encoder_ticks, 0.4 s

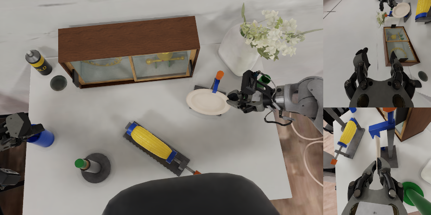R joints -15 -23 -1 -80 -15 -53 12, 440 -235 126, 19 83 -52, 90 -35 -25, 3. L joints -78 4 96 -89 92 28 71, 368 325 300, 34 -94 0, 0 0 -100, 60. Camera 188 12 975, 28 -3 -96, -9 -100 0
1877,1786,2031,1134,1874,1440,2187,3,1165,2095,3139,1033,3099,2372,2858,60

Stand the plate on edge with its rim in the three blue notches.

1903,1824,2049,1076,1856,1465,2194,0,1165,2095,3139,1033,3099,2372,2858,60
